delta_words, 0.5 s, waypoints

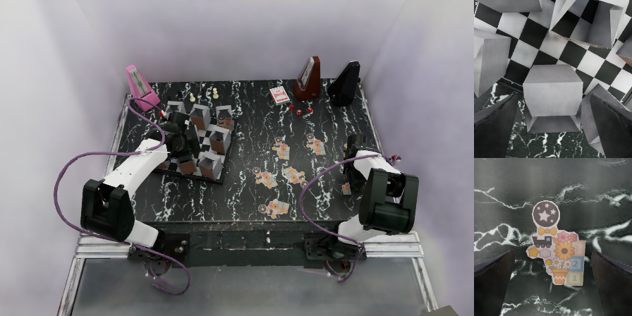R 426 927 397, 58 82 2, 0 2 -100, 88. L -229 837 488, -13 84 52, 96 -3 27, 83. Camera 956, -3 88 48, 100 3 0

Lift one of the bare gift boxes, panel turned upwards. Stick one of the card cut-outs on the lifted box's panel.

R left 2 down 13 near 6 tipnear 3 tipleft 1 L left 1 down 19 near 1 tipnear 3 tipleft 1 close 9
